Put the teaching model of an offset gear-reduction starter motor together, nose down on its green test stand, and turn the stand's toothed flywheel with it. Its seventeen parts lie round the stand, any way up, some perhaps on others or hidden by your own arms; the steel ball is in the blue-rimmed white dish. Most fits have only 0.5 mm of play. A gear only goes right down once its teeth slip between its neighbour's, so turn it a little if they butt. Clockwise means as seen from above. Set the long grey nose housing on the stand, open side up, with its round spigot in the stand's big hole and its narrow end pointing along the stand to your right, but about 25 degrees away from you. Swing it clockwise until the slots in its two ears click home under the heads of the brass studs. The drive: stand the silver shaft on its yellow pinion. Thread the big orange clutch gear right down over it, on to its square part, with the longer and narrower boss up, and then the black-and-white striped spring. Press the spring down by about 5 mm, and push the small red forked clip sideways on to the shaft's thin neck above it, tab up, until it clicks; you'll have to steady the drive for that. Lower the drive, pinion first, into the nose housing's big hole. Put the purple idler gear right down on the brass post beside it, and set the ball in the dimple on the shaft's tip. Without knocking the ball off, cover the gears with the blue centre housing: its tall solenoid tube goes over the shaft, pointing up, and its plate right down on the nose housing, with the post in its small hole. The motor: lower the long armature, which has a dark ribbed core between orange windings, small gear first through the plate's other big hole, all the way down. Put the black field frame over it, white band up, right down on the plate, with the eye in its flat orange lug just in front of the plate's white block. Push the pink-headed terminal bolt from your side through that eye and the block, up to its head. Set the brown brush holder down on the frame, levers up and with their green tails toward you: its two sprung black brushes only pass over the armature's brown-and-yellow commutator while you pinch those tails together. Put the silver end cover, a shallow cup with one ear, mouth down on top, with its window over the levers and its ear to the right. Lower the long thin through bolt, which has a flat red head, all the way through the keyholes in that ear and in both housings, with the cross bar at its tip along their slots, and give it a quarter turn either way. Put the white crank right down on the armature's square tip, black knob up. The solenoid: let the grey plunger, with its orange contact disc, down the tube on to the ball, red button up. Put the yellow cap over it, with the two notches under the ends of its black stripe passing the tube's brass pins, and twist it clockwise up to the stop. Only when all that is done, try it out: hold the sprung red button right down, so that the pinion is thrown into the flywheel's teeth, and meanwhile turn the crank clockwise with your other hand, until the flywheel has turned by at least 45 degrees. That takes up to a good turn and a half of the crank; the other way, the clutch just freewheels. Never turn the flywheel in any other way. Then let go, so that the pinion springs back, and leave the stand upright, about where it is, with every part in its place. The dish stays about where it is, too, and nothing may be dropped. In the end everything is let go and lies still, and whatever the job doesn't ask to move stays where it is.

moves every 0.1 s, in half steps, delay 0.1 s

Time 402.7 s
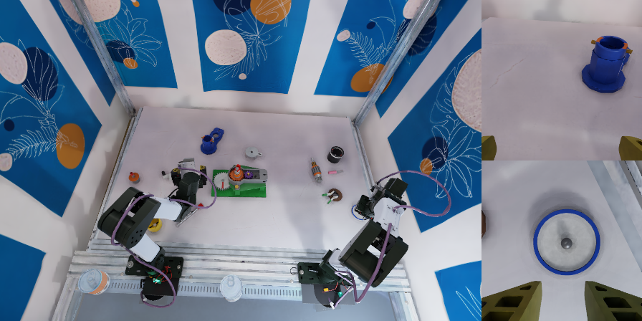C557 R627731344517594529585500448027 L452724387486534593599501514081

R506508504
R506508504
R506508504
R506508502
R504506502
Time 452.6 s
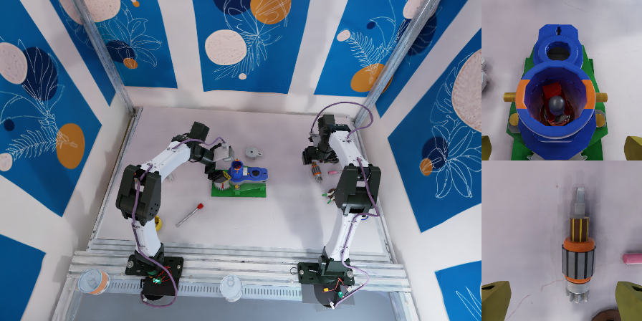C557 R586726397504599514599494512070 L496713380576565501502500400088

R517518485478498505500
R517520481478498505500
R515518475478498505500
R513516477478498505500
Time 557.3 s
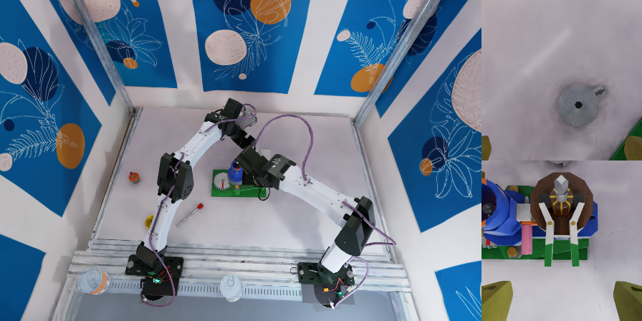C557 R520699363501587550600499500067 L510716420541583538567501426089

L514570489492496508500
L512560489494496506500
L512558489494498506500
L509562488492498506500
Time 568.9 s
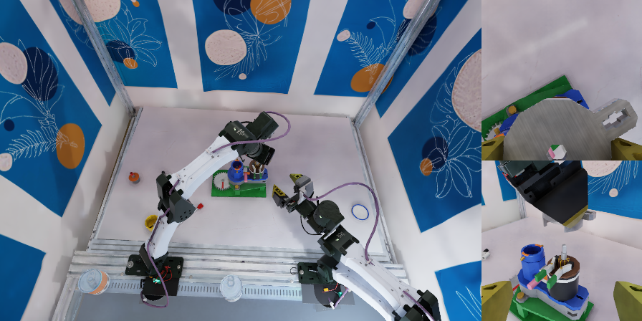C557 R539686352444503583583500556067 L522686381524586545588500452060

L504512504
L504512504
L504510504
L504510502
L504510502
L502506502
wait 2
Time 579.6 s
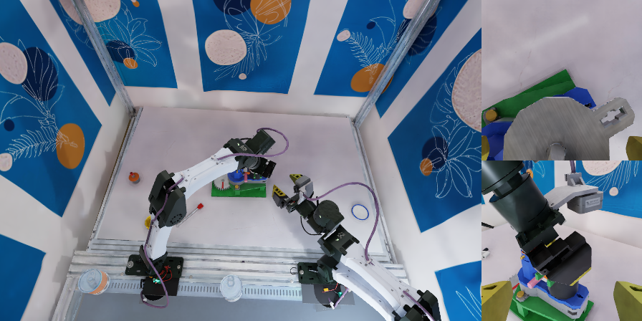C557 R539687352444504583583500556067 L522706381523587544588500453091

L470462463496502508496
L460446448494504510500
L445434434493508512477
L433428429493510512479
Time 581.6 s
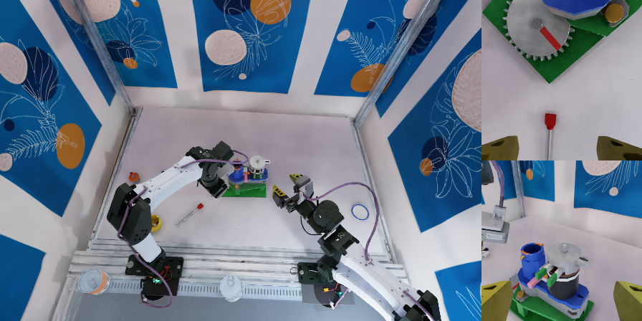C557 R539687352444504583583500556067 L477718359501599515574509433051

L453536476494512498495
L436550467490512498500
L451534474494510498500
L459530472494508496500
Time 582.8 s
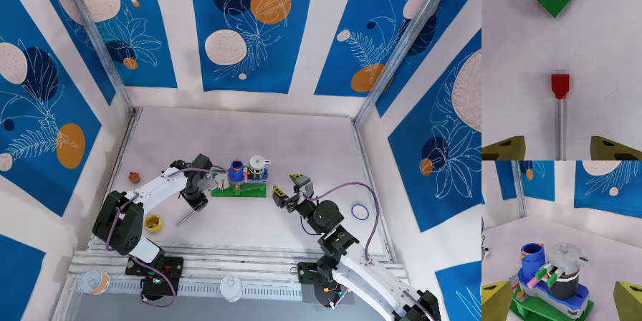C557 R539687352444504583583500556067 L462731350499600504570504428042

L481514479496502498500
L481512479
L481512481
L479514479
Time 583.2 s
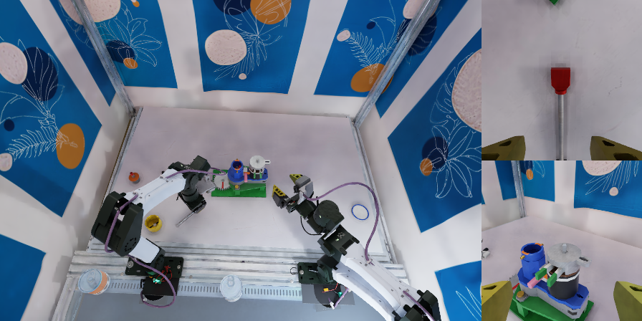C557 R539687352444504583583500556067 L460732348499600503569503428042

L483510483
L489506486
L491504488
L491504488
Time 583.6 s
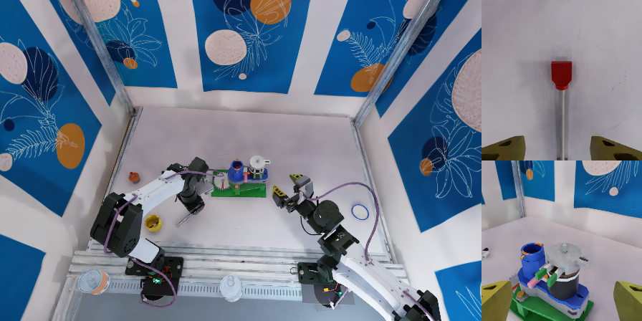C557 R539687352444504583583500556067 L459733347499600503569503428042

L491504486
L491504486
L493502488
L496500494
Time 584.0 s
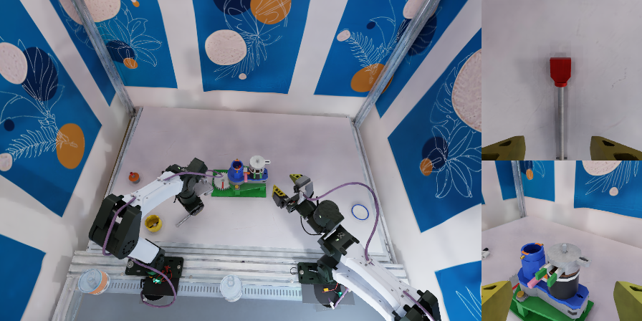C557 R539687352444504583583500556067 L458734346500600503569502428042

L498500496
hold
hold
hold
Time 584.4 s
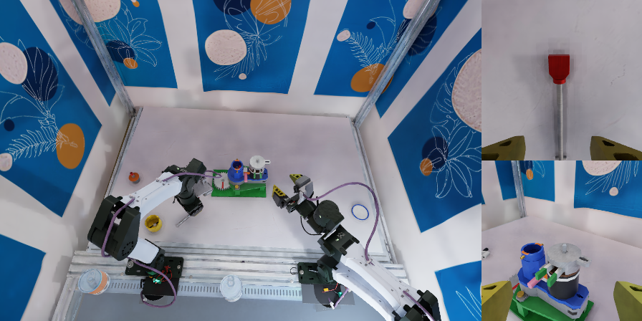C557 R539687352444504583583500556067 L458734346500600502569501428042

hold
L500522498498500500500
L502540498
L502550500498498500500
L504548506
L506544508
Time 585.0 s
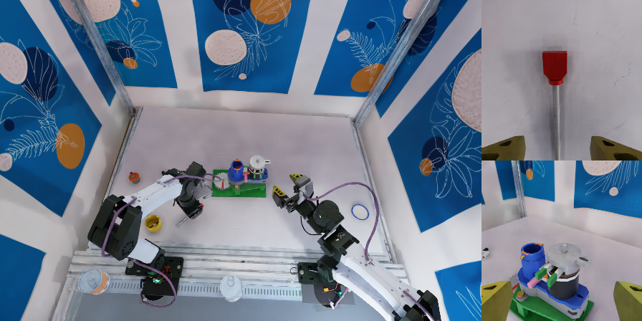C557 R539687352444504583583500556067 L458738345500600502569501428042

L506532508
L506528508
L506526506
L504530502
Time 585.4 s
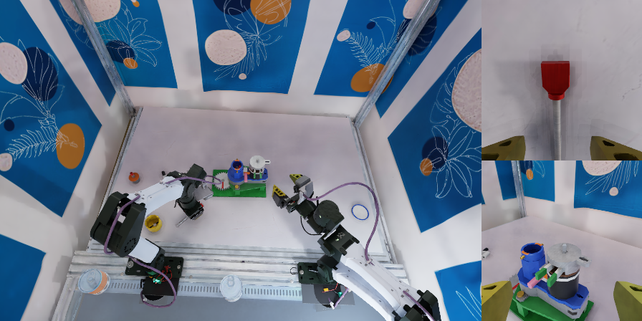C557 R539687352444504583583500556067 L458742346501600503569501428042

L502532500
L504532500
L504528502
L504522502
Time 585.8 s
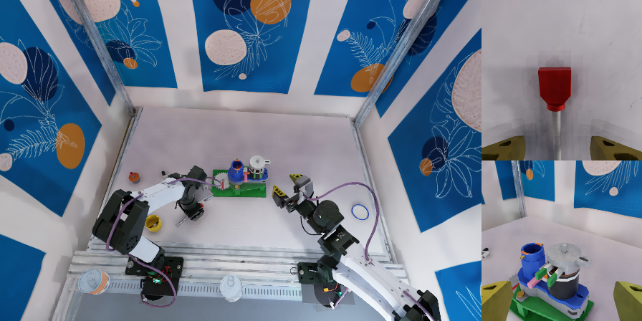C557 R539687352444504583583500556067 L458745345501600503569501428042

L504516502
L504514500
L502514498494498504500
L502514496494498504500
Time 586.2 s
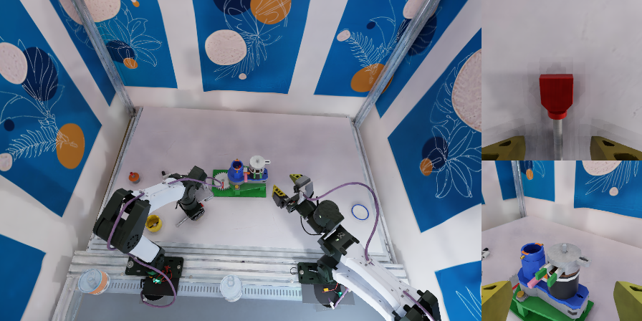C557 R539687352444504583583500556067 L458746346501600503569501428042

L500510498
hold
L502498504
L502498502
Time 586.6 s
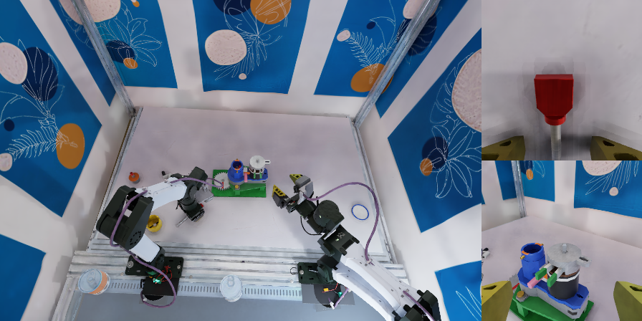C557 R539687352444504583583500556067 L458747345500600501569501428042

hold
hold
hold
hold
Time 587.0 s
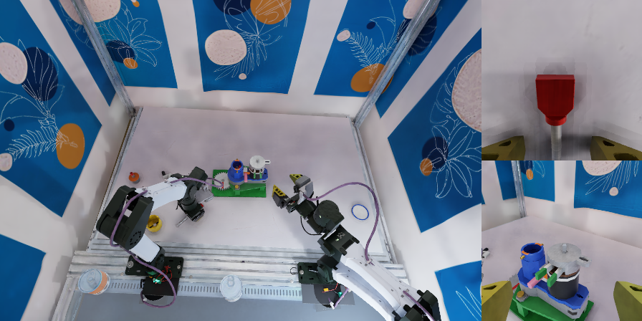C557 R539687352444504583583500556067 L458747345500600501570501429042

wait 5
L496498504
L494496504
L494498504
L494498502
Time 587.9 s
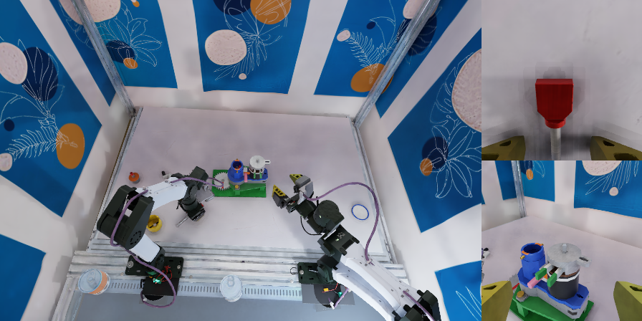C557 R539687352444504583583500556067 L458747346500600501570501429042

L494498500
L494498500
L494500500
L496500500
L496500500
L496500500
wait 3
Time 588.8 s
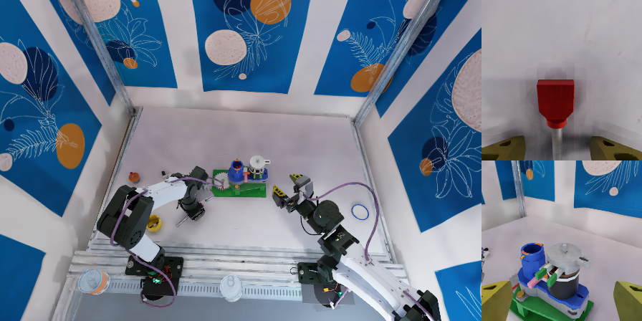C557 R539687352444504583583500556068 L458747346500600501570501428042

hold
L498500498500498500460
L498500498500498500460
L498500498500498500480
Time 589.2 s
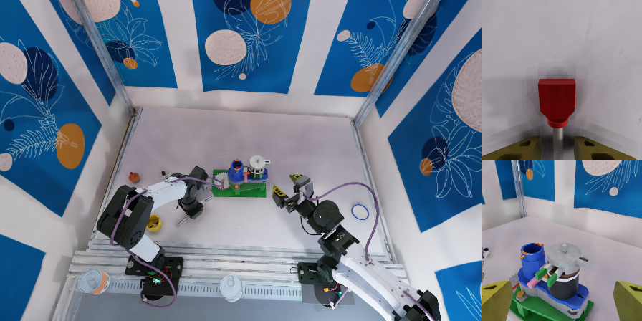C557 R539687352444504583583500556068 L458747346500600501570501428005

L500500498500500500495
L500500498500500500495
L500500498500500500495
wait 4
R487492489500484492500 L497474486494502502495
R475486477499470484500 L495450472488504503495
R466478465499456478496 L509436482496508496495
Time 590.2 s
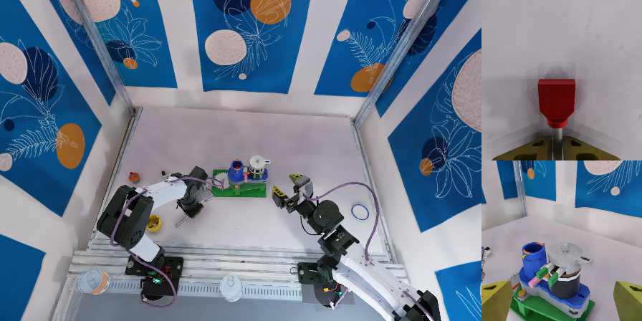C557 R539687351442505581582499558068 L457746345499600499570500428005

R460468458503448474500 L524432495505512488495
R456474450501444472495 L534440500509516482495
R455486444501442470500 L544444500509520478495
R457490446499442468500 L550448500509522476495
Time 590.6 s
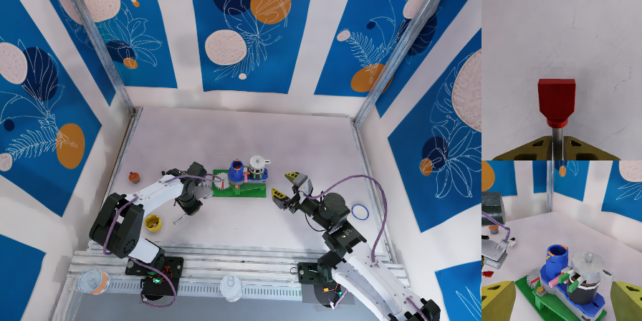C557 R534680345425510565565489576062 L459737345502600502567500426005

R462492450497444468500 L554450500511524473495
R464488450499444468495 L554450498511524473495
R468486447499444470495 L554450498513524473495
R464472452501444472495 L566438499517530467495
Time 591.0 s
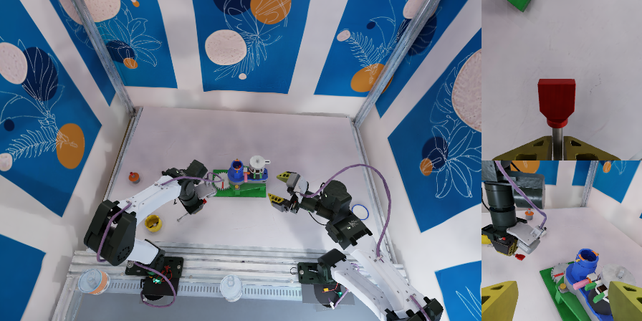C557 R529676340414519548545482587059 L463732345510599506561498421005

R462460456501442472500 L578428498520536461495
R472474465501458480500 L588420498522540455495
R485496469497470486500 L592414498524544453495
R497522472494484490500 L594412498524544451495
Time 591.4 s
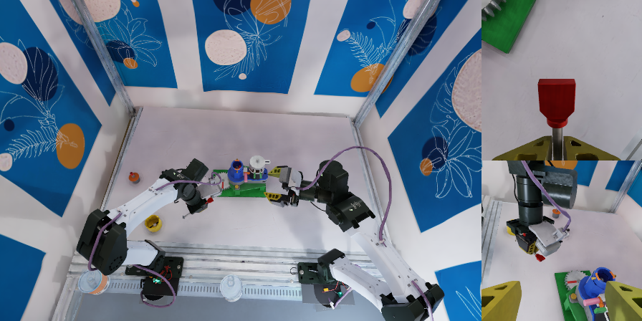C557 R524669338409528530523476594055 L471724344524597510549497413005

R499512478496488494500 L596408500526546449495
R499504484498490496500 L598406502528546447495
R499502484498492498500 L600402503530546447495
R500500490498494498500 L602396503532546445495
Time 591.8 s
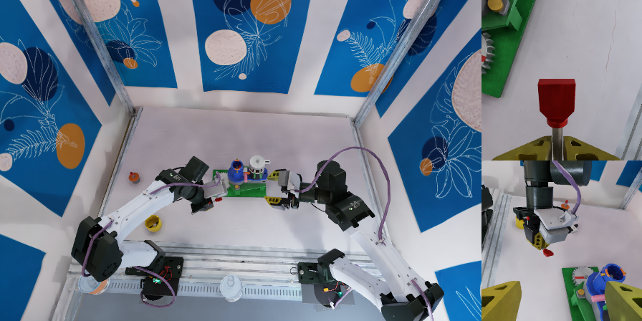C557 R524672336409531526519477595055 L480715342542590511532497405005

R498498494 L604392501534546444495
R498496498 L602388499533546442495
L600386497533548442495
L596386498533546442495
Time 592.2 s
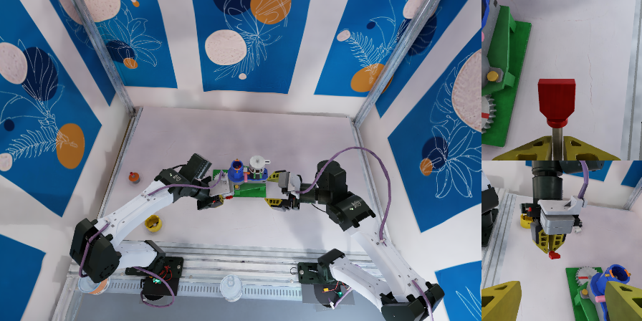C557 R524671335408532524517477596055 L492704342561578509513502401005

L590392496532544447495
L580404494530538453495
L570414497526534459495
L562424497522530463495
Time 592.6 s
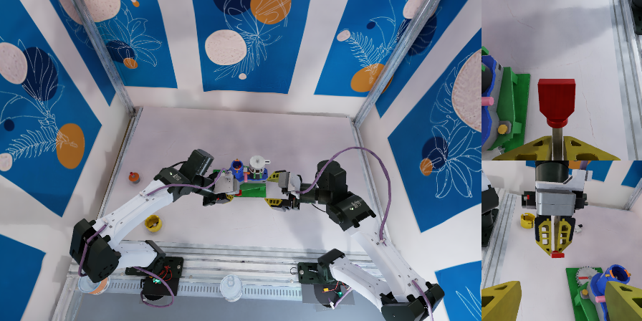C557 R524671335408532524516477596055 L500695341573568507500509400005

L556430499519526467495
L552438498517524469495
L548444498517522471495
L546446496517522473495
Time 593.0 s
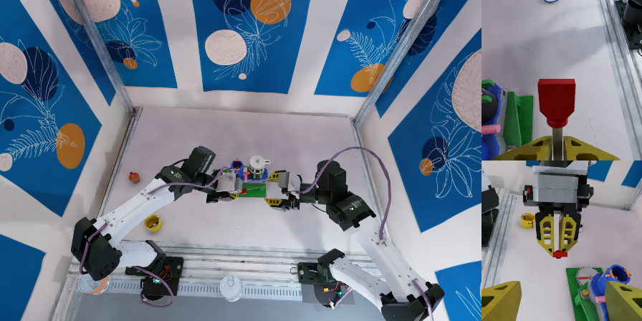C557 R524671335408532523516477596055 L504691341578562504494514401005

L544444498517520473495
L544444498515520473495
L540446498515518475495
L536452498513516477495
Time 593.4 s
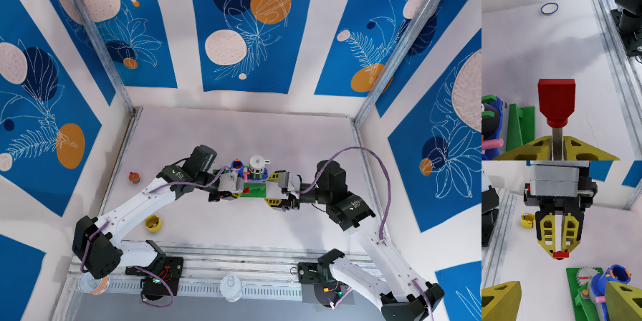C557 R524671335408532523516477596055 L506689341581559502491516402005

L532456497513514479495
L530460497511514481495
L530460497511514481495
L528460497511514481495
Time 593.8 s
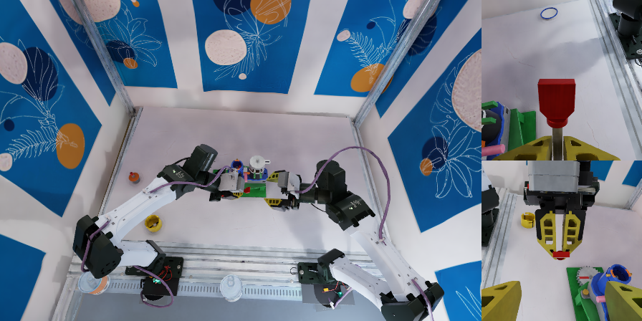C557 R524672335408532523516477596055 L507688341582557501490517402005

L524466499511510483495
L516474501509506488495
L510484502506504494495
L504492504
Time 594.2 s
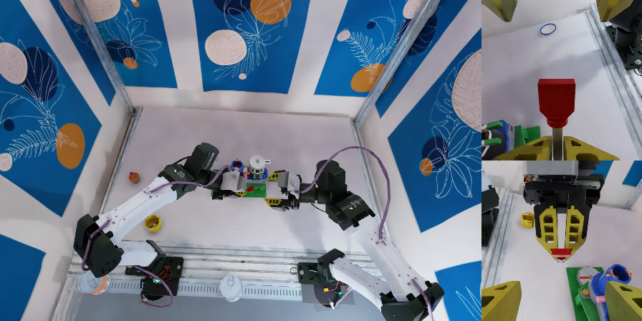C557 R524672335408532523516477596055 L510684340586552499486521403005

hold
L498504502
L498506500
L498506500
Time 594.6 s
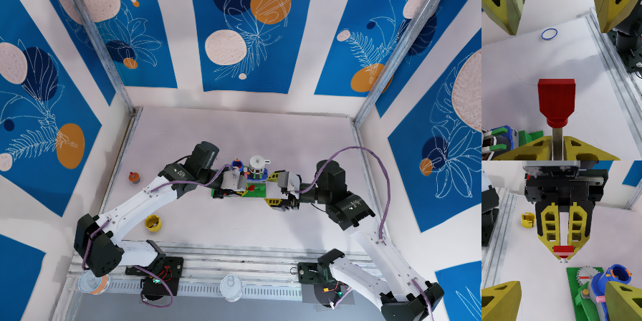C557 R524672335408532523516477596055 L511682340586550499485523404005

L498506500
L498504500
L498504500
L498504500
L498504500
L498504500
L498504500
L498504500
L498504500
L498504500
L498504500
L498504500
R480504505
R464510510500502498500
R457514512
R463516520498506498500
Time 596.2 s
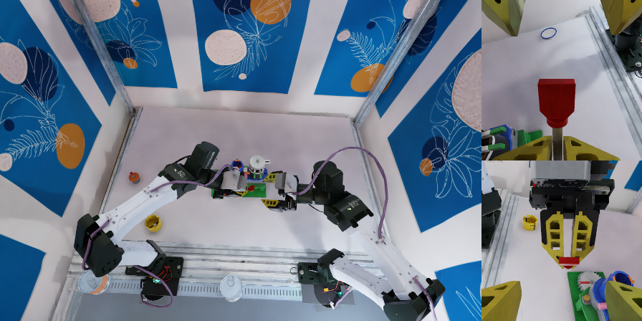C557 R519671334408532521514476596055 L511683340586551499485523404005

R471516523498508498500
R481514519498508498500
R487508515500506500500
R487510513
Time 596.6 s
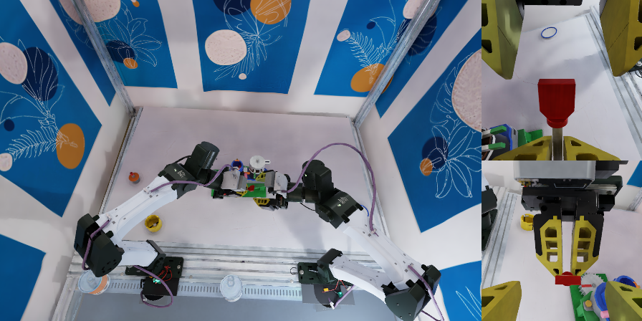C557 R515673336409533523515476596055 L511683340586551499485523404005

R485514513
R482516511
R482516511
R484516509
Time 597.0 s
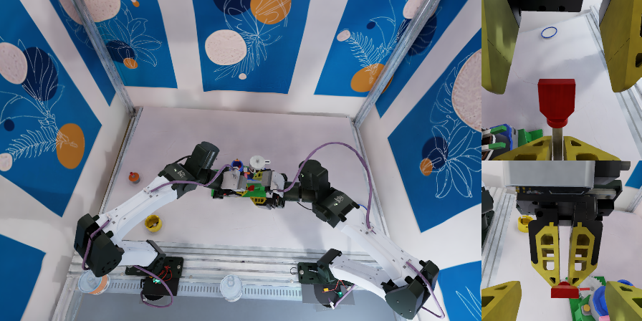C557 R512674337409533523516476596055 L511683340586551499486523404005

R490516508
R496514508
R498514506
R500514504
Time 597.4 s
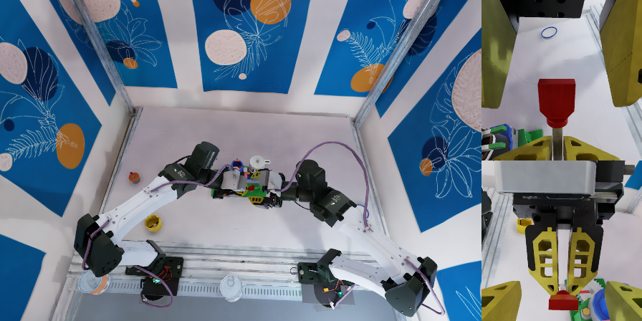C557 R511673337409533524516475596055 L511683340586551499486523404005

R500516504
R500516504
R500516504
R500516502
R500514502
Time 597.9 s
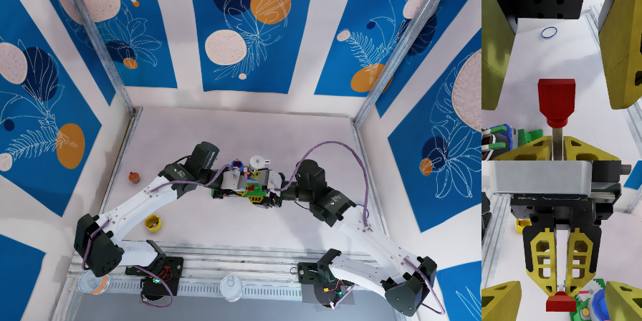C557 R511674338409533524517476596055 L511683340586551499486523404005

R500510502
R500506500
hold
hold
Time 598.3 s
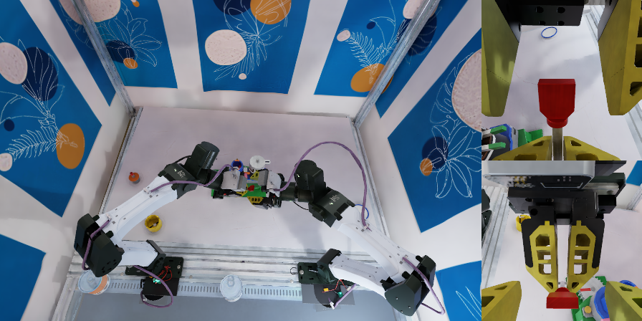C557 R511675338409534524517477596055 L511683340586551499486523404005

hold
R500498500500500500460
R500498500500500500460
R502498500500500500472
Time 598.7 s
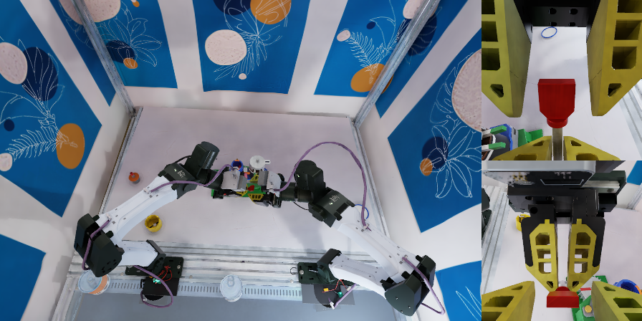C557 R511676338409534524517477596027 L511683340586551499485523404005

R500498498500498500491
R500498498500498500492
R500498498500498500492
hold
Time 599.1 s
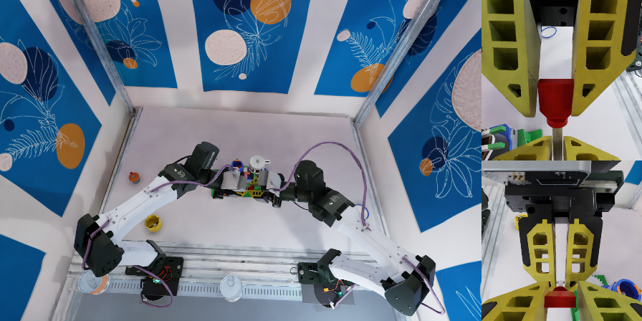C557 R511676338409534525517477596017 L511683340586551499485523404005

hold
hold
hold
hold
hold
hold
hold
hold
R500498496
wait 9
L500500500500500500540
L500500500500500500540
L500500500500500500531
R502498510504506500490 L500500500500500498505
R503498512504508500490
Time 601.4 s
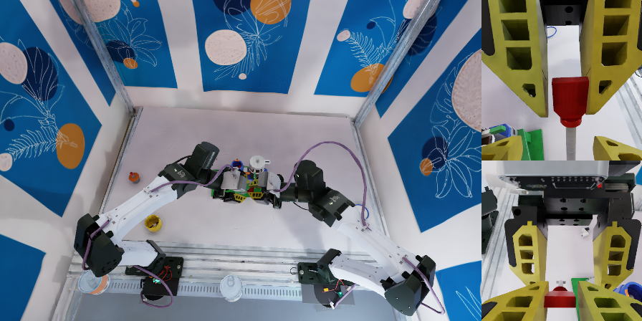C557 R511676336408534521514479597017 L511683340586551499485523404047

R503498512504508500490
R503498512504508500490 L502494500
R502498510504506500490 L502494500
R502498508 L500494500
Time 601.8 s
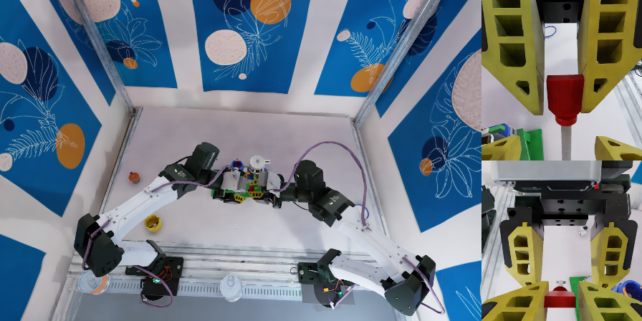C557 R511676337409534522515478596017 L511684340586551499485523404048

R500496504 L500496498
R500496502 L500496498
R500496502 L502496498
R500496500 L500496498
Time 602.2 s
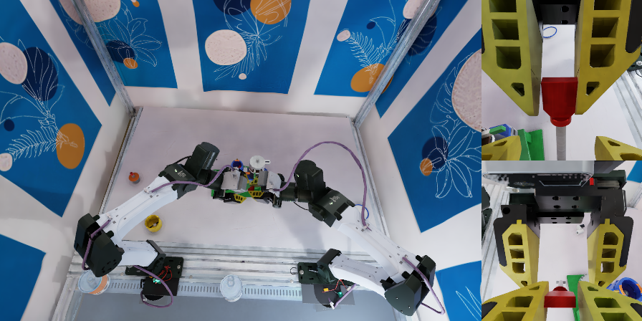C557 R511676338409535524517477596017 L511683340586551499485523404048

R498496500
hold
hold
L500496498
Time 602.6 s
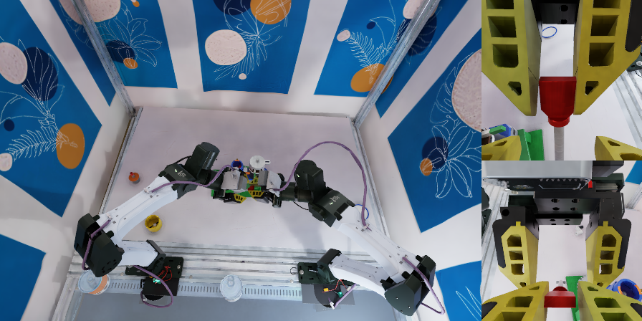C557 R511676338409534524517477596017 L511683340586551499485523404048

L500496498
hold
L500498498
L500498498
L479494489498504502500
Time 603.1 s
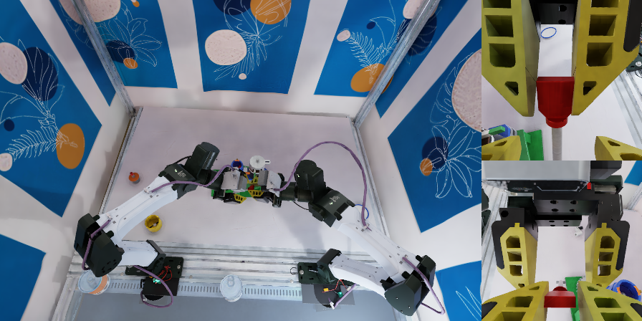C557 R511675338409534524517477596017 L511683340586551499485522404048

L457488482494506506500
R509502512492514498490 L444472505494504496500
R515500525484528495490 L441454525497500486500
R513500525484526495490 L461458520501502486500
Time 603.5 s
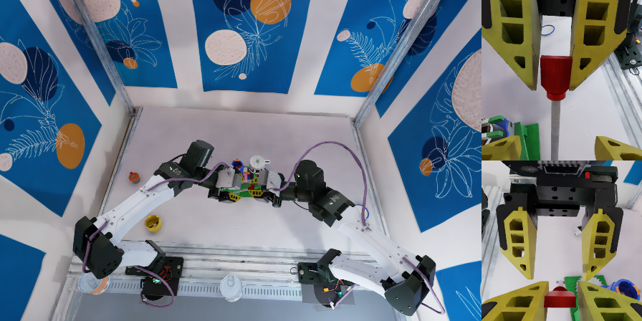C557 R512675339410534526519477595017 L505682342587550498487519403048

R515494527482530495490 L477470531499500484500
R517492529480530495490 L488476547497496482500
R517494529478532493490 L491480566495492478500
R517496531478534493490 L496492586491488478500
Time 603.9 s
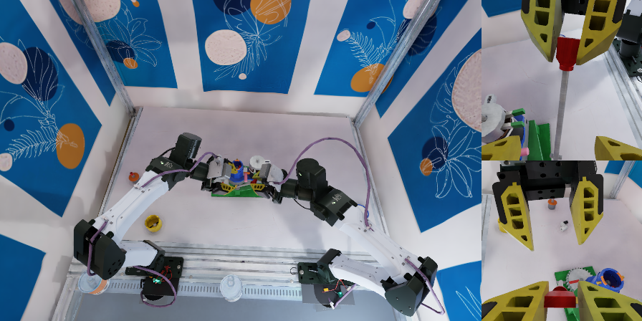C557 R513672343414535536531480593017 L501678348590543501492518402048

R518502533476536491490 L500502590487488477500
R518506535474538491490 L500508592485488477500
R522504541471542489490 L498516588483488479500
R526500545469546489490 L498526582481488483500
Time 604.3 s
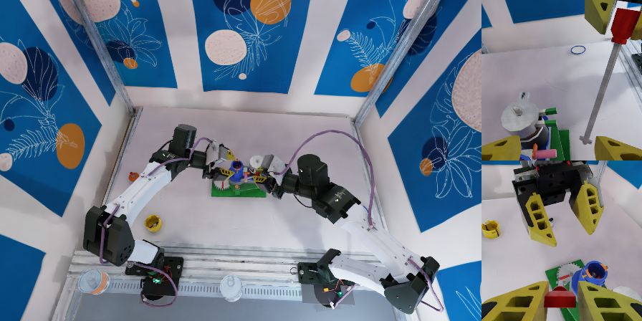C557 R516668348421539548546486588017 L500678364595532506503512401048

R528498549467550489490 L496532578481488485500
R530502547467552489490 L493536576479488485500
R532506547467554489490 L494528554485492489500
R534506544467556489490 L497520530490496492500
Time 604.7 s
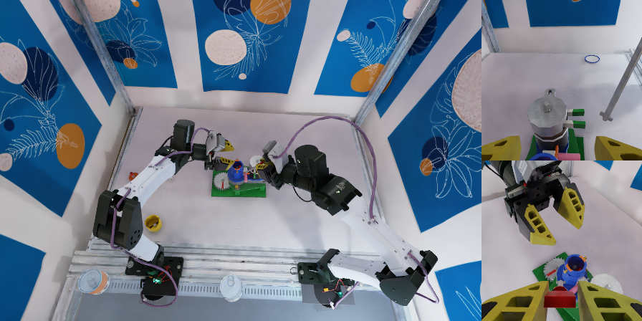C557 R518663355432544558562493578017 L499682375596526509509504400048

R536506546467556487490 L499512512
R538506544467556487490 L498512506
R540510544467556487490 L498518506
R542514542467556487490 L496520506
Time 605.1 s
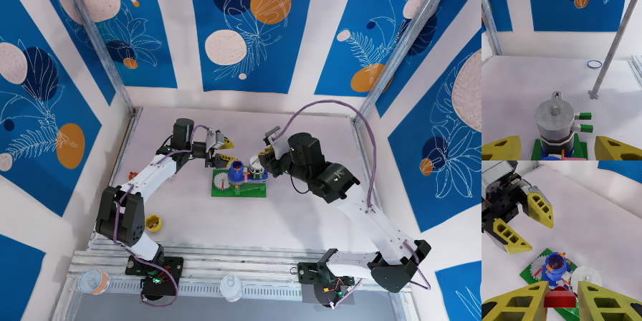C557 R521658363450553569581500559017 L499681376597523510509502400048

R542520542467556487490 L496520506
R544524540467556487490 L496516504
R544530542467558487490 L498510502
R544532544469558487490
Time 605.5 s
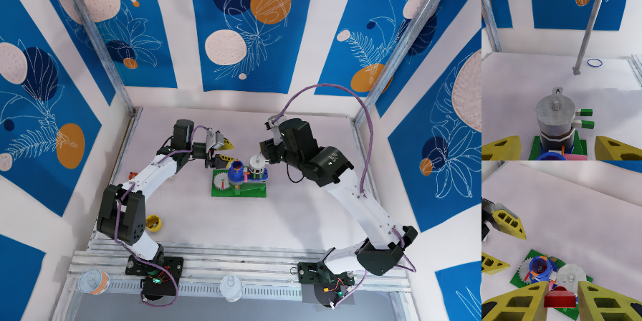C557 R523656370464560572591504542017 L499683377597524510510500400048

R540536544471554487490
R540538538473550487490
R542538532475544487490
R541536520479536487490
